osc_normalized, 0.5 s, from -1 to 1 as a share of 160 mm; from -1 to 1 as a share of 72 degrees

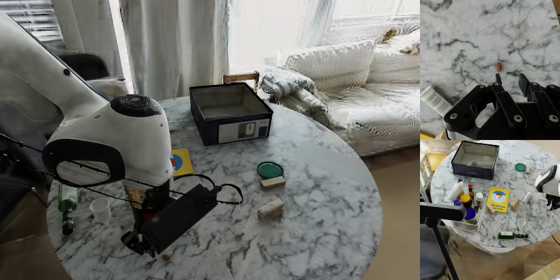R 423 -237 59, -2 -1 -100, -99 13 2, 35. Camera 224 -512 566, 67 47 -57, 58 -82 1

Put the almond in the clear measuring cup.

[-0.003, 0.002, 0.006, 0.004, 0.000, 0.000, 0.22]
